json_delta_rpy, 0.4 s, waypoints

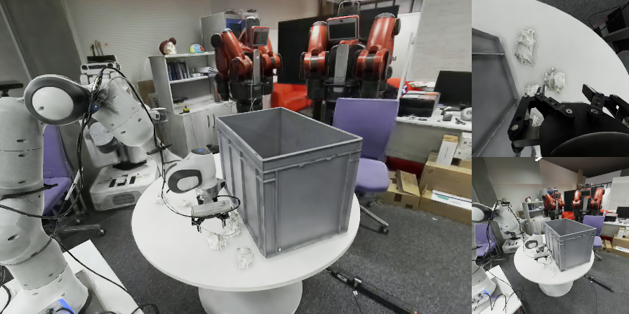R 494 -146 93, 0 -1 -100, -83 56 0, 86. Camera 57 -757 742, 64 65 -41, 68 -73 -7

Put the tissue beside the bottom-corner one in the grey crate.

{"arm": {"position": {"x": 14.4, "y": -5.8, "z": -10.2}, "rotation": {"roll": 0.0, "pitch": -1.1, "yaw": 0.0}, "grip": 1.00}}
